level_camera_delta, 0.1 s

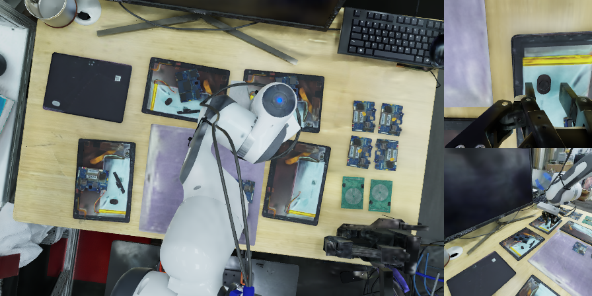R 117 1067 90, 0 100 1, 15 -1 99, 33. Camera 1103, 0 100 -1, 100 0 0

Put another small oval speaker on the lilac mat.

R500501500499501500501
